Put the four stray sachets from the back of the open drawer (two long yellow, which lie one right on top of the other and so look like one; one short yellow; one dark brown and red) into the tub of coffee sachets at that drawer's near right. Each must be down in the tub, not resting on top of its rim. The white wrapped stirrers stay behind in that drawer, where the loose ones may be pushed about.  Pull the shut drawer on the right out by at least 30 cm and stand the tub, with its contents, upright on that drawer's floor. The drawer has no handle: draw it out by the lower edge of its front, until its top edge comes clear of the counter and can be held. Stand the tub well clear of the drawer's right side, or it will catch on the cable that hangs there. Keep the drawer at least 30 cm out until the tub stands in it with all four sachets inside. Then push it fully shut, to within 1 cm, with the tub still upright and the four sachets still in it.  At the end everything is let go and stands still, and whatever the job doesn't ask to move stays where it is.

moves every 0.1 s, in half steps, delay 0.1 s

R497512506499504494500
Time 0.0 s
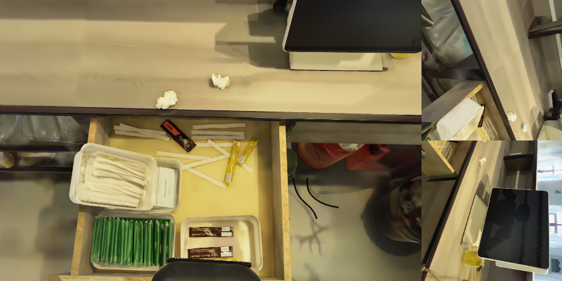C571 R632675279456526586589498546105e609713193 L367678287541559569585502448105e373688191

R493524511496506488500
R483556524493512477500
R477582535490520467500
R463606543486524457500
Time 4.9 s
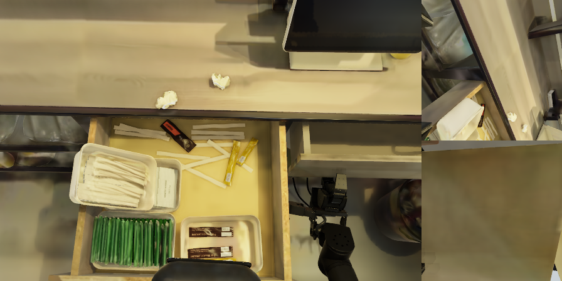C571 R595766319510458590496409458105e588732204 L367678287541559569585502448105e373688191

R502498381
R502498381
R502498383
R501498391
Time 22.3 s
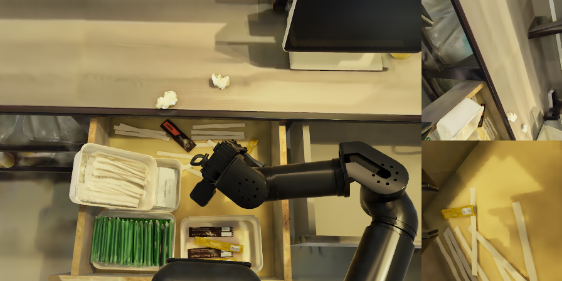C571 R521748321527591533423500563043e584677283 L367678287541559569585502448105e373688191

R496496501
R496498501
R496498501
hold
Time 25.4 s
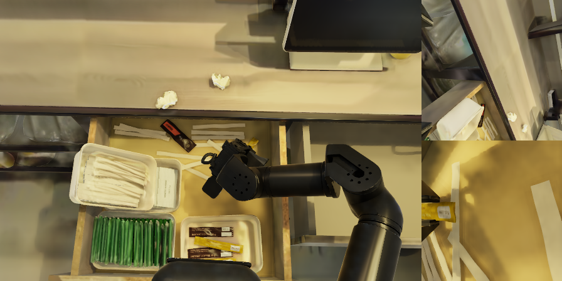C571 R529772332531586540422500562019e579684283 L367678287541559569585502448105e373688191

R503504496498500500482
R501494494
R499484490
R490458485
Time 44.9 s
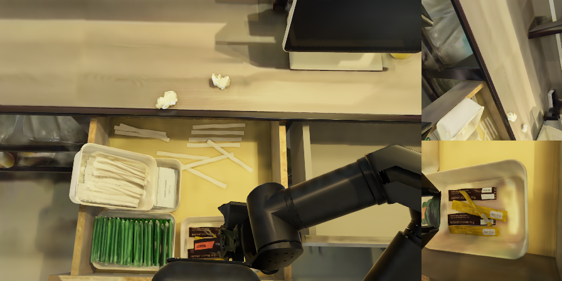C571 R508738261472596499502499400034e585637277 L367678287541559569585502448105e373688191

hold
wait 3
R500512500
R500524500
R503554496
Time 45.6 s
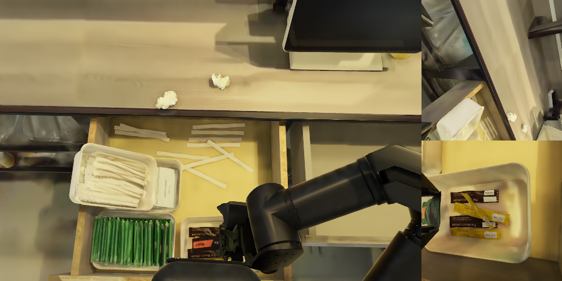C571 R507738262471596500502501400033e585638278 L367678287541559569585502448105e373688191

R504574497
R505586491
R505588491
R505566491
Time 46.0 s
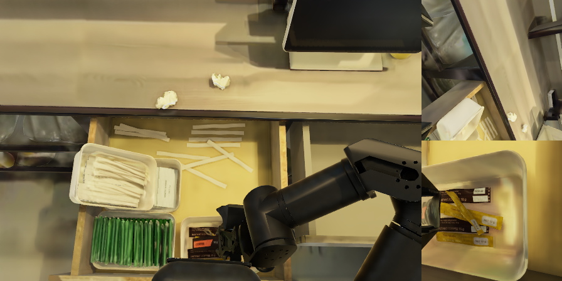C571 R507752263470595501502502400033e582647282 L367678287541559569585502448105e373688191

R507546491
R503522496498500498521
R503510496498500498521
R502504498500500498519
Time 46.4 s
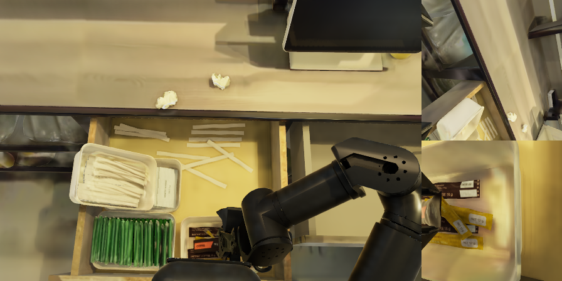C571 R507759262471596500502500400041e581654284 L367678287541559569585502448105e373688191

R504504497500500498506
R504504497
hold
hold
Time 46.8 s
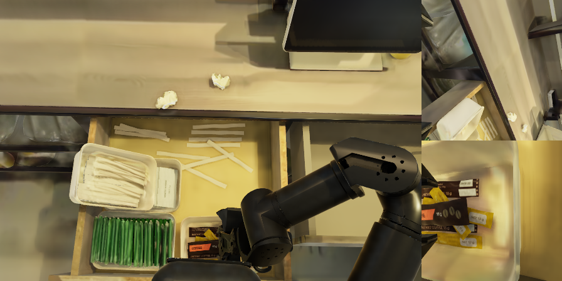C571 R507759261472596500503500400054e580654284 L367678287541559569585502448105e373688191

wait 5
R500488502
R500478502
R497452510498500500500
R498436518498500498500
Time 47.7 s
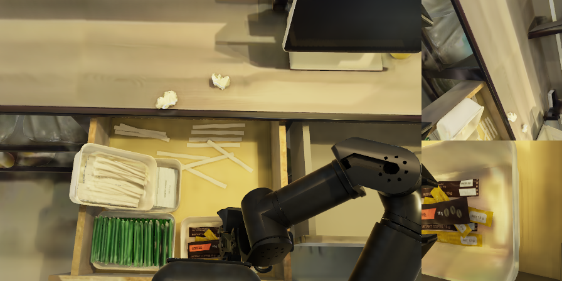C571 R508757261473596498502499400054e581651284 L367678287541559569585502448105e373688191

R497448553497500494495
R500468573492498489495
R498484591492498487491
R498490591490498485494
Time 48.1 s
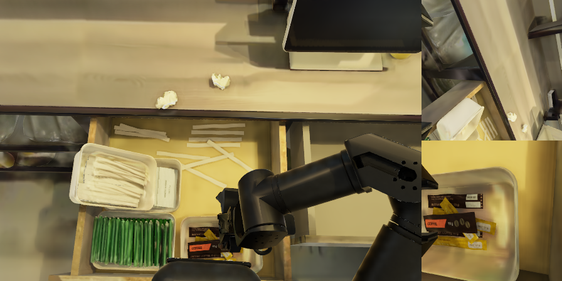C571 R509749270479597491503491400049e580643282 L367678287541559569585502448105e373688191

R499494569492500489494
R496496547497502494500
R497498521
R497498508
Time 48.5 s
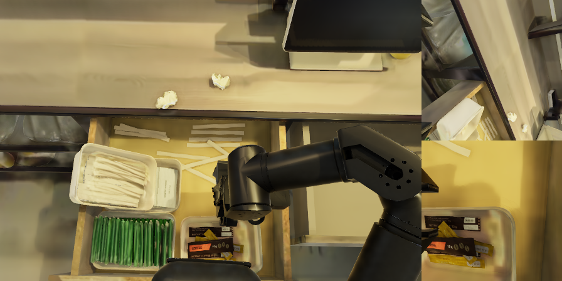C571 R509748281486598486503486401042e575642283 L367678287541559569585502448105e373688191

hold
hold
R498506498
R498514498
R493536493
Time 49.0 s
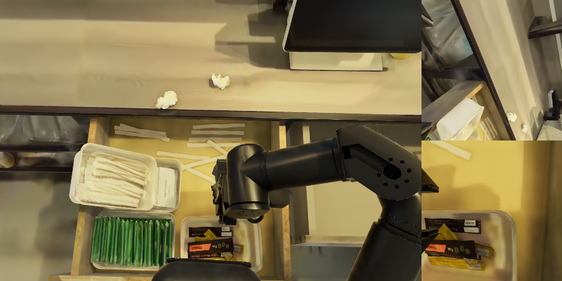C571 R509749282486598486503486401042e574643284 L367678287541559569585502448105e373688191

R491552491500498500500
R490562485
R490562485
R494546487
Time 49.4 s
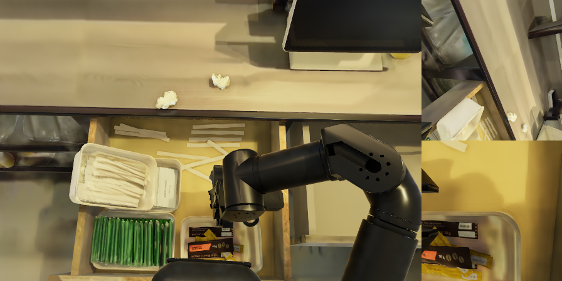C571 R507759280486598487504487401042e571648286 L367678287541559569585502448105e373688191

R497530490
R498514498500498500460e503522504
R498506498500498500460e504516501
R496498499498500502470
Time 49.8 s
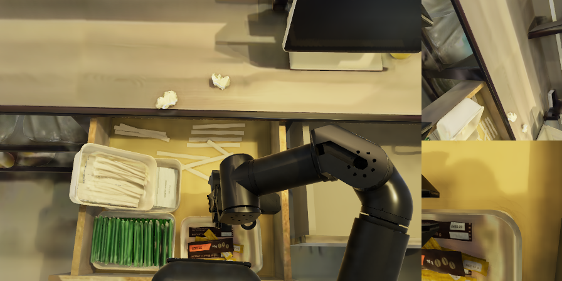C571 R506764279487598486505486401020e569653288 L367678287541559569585502448105e373688191

R498498500498502502491
hold
R496498501
R496498501
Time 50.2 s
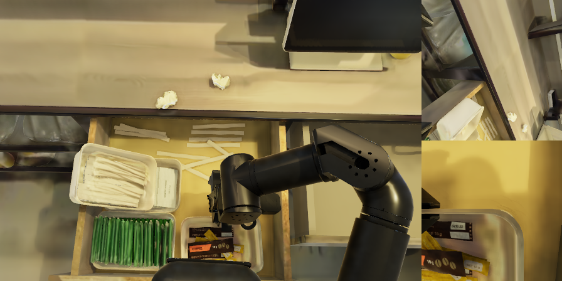C571 R506764279486598485504486401005e570654288 L367678287541559569585502448105e373688191

hold
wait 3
R500490502
R500480502
R501452506
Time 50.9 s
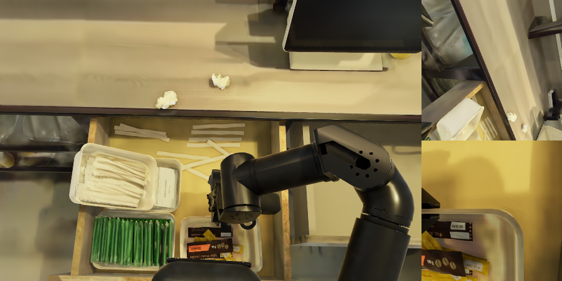C571 R506763279485598485504485401005e571653287 L367678287541559569585502448105e373688191

R501432506
R502404512
R502388514
R500376518
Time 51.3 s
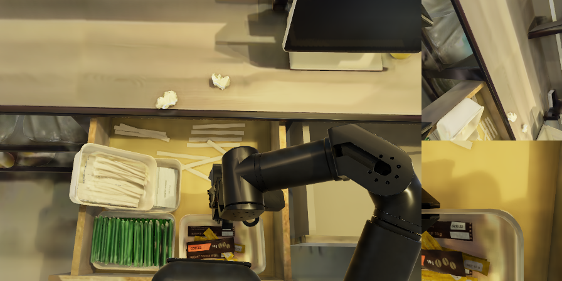C571 R507749279486598483503484401005e573644284 L367678287541559569585502448105e373688191

R500372518
R513374520506502499496
R526376525506506499496
R565408530504518501496
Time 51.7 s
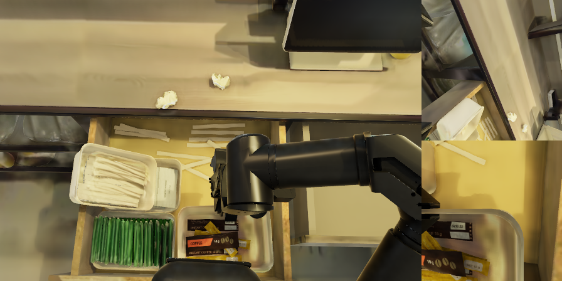C571 R509724281486598484502484401005e579630276 L367678287541559569585502448105e373688191

R596440536504528501496
R621474532502534500496
R627492529502536498496
R631500527500536498496
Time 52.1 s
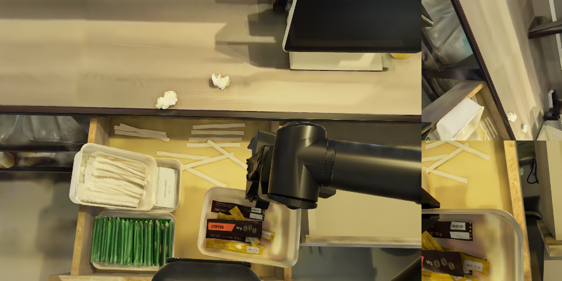C571 R528714288483598489483486402005e596628265 L367678287541559569585502448105e373688191

R629500527500536500496
R629500527500538500496e574528423
R629502527500538500496e563524425
R631500529502538500496
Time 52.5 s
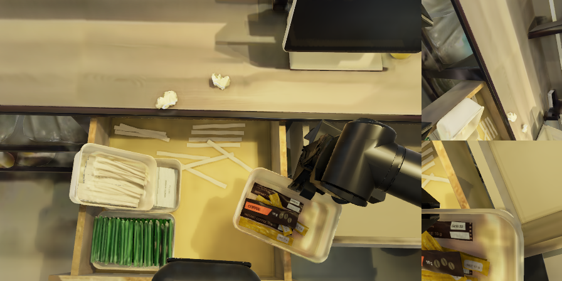C571 R553714294481598493460486410005e612635251 L367678287541559569585502448105e373688191

R631498529500538500496
R629498527500538500496
R629500529500538500496
R627500527500538502496e520516457
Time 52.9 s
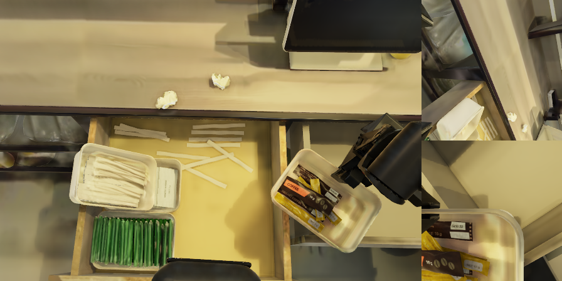C571 R580714300480598498438486423005e621642239 L367678287541559569585502448105e373688191

R629500527500538500496e513504464
R631500529500538498496
R629504529502538500496
R612536523500534500496
